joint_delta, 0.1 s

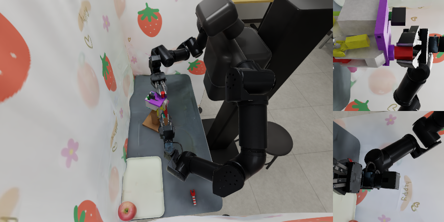R joints -1 -29 22 -124 -15 23 70, 289 12 299, -18 96 -23, 98 19 0, 22. L joints -9 57 -56 -92 43 -35 -52, 283 107 201, 0 -100 -4, -100 0 0, 25. Camera 323 575 956, -5 -56 -83, -100 10 0

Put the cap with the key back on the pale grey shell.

R493501497510499499503478 L500500500500500500500499
